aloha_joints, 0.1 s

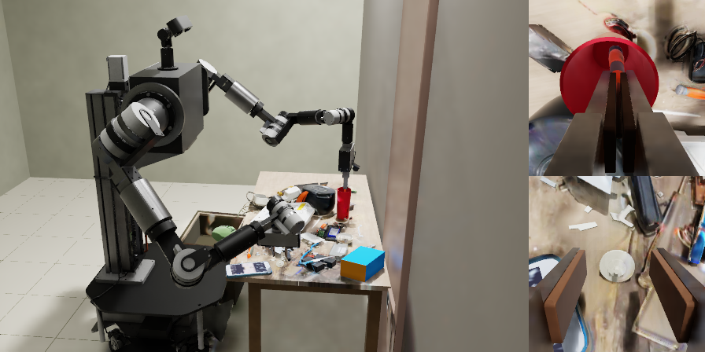R joints 132 -66 -129 -89 69 87 -48, 409 -188 54, 1 53 -85, 100 -2 0, 35. L joints -142 -93 139 -65 -37 101 -36, 640 246 145, 2 -4 -100, -17 -98 3, 2. Camera 529 -1771 913, -10 93 -34, 99 11 0
[-2.478, -1.616, 2.425, -1.130, -0.645, 1.757, -0.630, 0.03, 2.308, -1.150, -2.259, -1.561, 1.199, 1.525, -0.829, 0.47]

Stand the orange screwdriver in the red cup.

[-2.462, -1.617, 2.432, -1.118, -0.634, 1.735, -0.625, 0.00, 2.308, -1.150, -2.259, -1.561, 1.199, 1.525, -0.829, 0.48]
